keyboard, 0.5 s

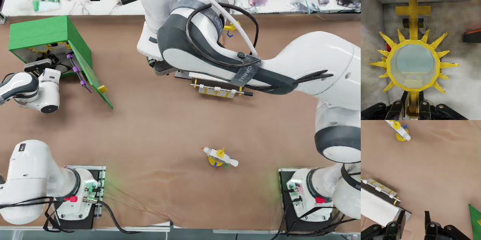R -42 592 370, 1 100 1, -94 2 -33, 30. L -723 943 696, -29 8 95, 96 1 29, 16. Camera 1051, -2 95 32, 100 2 0

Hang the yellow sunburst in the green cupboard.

R> x1 L> f4 w1 x16
